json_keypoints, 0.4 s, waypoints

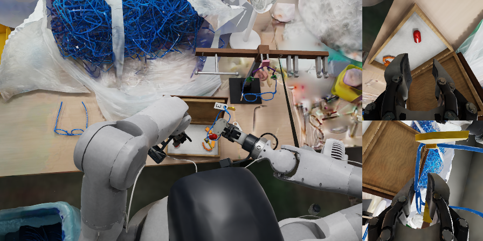R 380 -64 171, 53 84 -16, -17 28 94, 17. L 357 81 105, 4 -1 -100, 68 73 2, 34. Camera 45 54 1144, 34 0 -94, 2 -100 0
{"right": {"points": [317.0, -164.7, 189.2, 383.2, -69.6, 153.0, 377.0, -59.1, 188.2]}, "left": {"points": [351.9, 82.9, 225.1, 375.5, 101.0, 105.8, 338.7, 61.3, 104.7]}}

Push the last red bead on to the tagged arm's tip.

{"right": {"points": [317.6, -170.0, 186.7, 385.2, -73.2, 162.9, 381.8, -68.3, 182.0]}, "left": {"points": [351.7, 77.1, 213.7, 372.3, 98.1, 94.1, 335.5, 56.5, 93.4]}}
